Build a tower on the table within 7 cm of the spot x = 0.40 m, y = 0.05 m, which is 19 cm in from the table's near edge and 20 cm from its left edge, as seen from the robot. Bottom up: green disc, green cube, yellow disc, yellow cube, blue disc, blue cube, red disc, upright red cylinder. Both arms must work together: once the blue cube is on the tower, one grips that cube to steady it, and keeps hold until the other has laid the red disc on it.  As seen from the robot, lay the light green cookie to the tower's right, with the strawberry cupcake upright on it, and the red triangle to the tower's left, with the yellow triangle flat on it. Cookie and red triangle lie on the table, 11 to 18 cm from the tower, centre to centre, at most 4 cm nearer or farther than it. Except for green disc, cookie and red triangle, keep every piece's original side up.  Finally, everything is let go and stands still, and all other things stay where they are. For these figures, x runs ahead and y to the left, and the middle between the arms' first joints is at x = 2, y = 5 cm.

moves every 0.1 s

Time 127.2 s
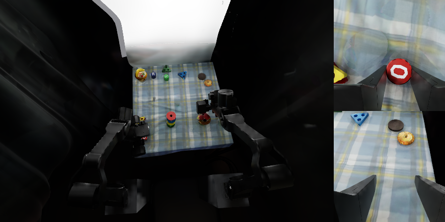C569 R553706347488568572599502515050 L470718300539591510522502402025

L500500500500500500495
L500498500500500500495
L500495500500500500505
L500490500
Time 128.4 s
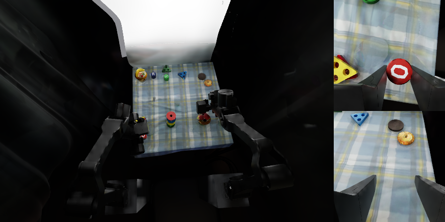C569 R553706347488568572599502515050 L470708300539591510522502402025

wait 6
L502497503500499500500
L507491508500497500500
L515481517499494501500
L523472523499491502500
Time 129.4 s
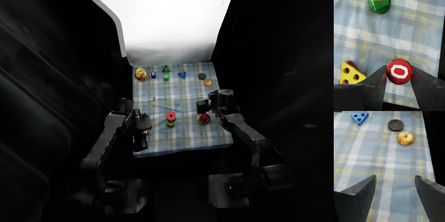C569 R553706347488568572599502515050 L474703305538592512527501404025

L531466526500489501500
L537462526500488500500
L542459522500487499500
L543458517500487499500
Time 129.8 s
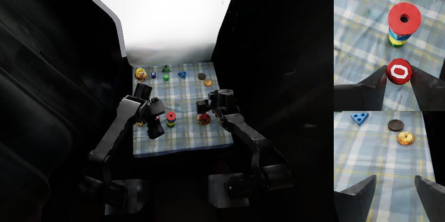C569 R553706347488568572599502515050 L489688315534592518543502410025

L541461512500488498500
L536466508501489497500
L528474504501492497500
L517484501500495498500
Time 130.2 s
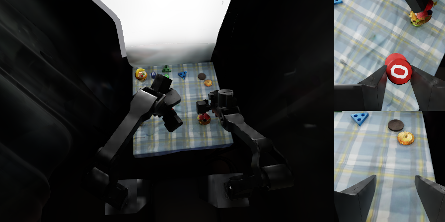C569 R553706347488568572599502515050 L502677319534591524554501416025

L506494500
hold
hold
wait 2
L500506500
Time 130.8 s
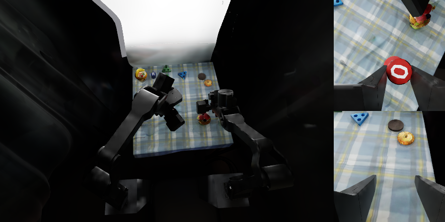C569 R553706347488568572599502515050 L502676319534591524555501417025

L500513500
L501515500
L500514501
L500514501
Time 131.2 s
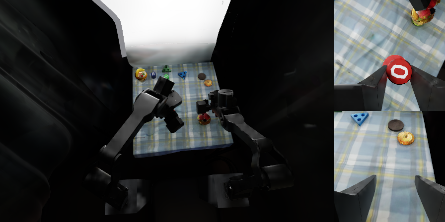C569 R553706347488568572599502515050 L502682319534591523555501417025

L500512500
L500509501
L500507501
L500506501
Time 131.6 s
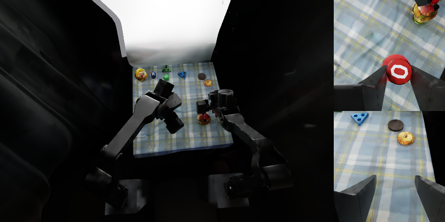C569 R553706347488568572599502515050 L502686319534591524555501417025

L500506500
L500504500
L501502500
L501501500500500500515
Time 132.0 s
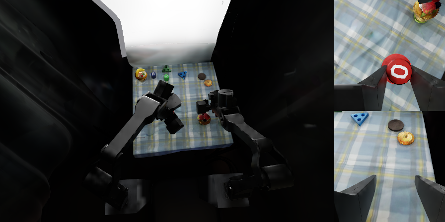C569 R553706347488568572599502515050 L502687319534591524555501417027

L500501500500500500515
L500500500500500500510
hold
L500494500
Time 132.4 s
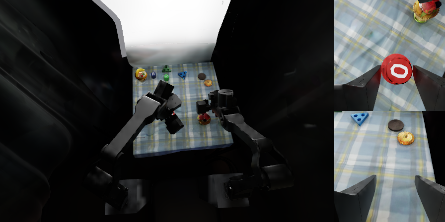C569 R553706347488568572599502515050 L503687319534591524555501417040

L500487500
L500484499
L499484499
L499489500
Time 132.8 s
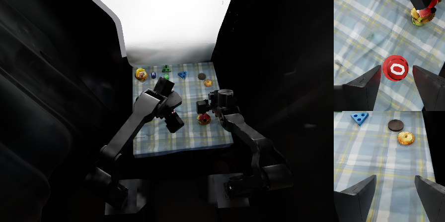C569 R553706347488568572599502515050 L503682319534591524555501417040

L499489500
L500488500
L500491500
L500496500
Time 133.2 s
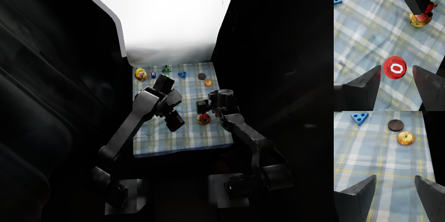C569 R553706347488568572599502515050 L503678319534591524555501417040

hold
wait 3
L494498498501498500500
L481493494502492498500
L465489487503485496500
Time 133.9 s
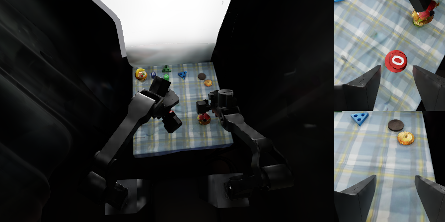C569 R553706347488568572599502515050 L498676317533590528561502421040

L456488482504481494500
L455492480505480494500
L462496481505483495500
L475499487503489496500
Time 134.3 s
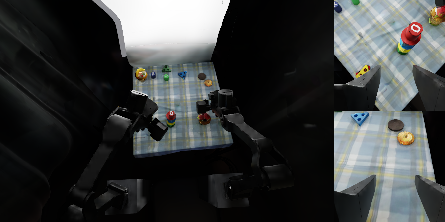C569 R553706347488568572599502515050 L482673309531586542579502439040

L490500494501495498500
L498499499
hold
hold
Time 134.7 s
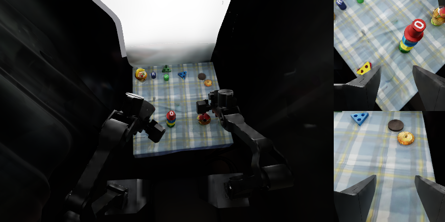C569 R553706347488568572599502515050 L480673308530585543580501441040

hold
hold
hold
hold
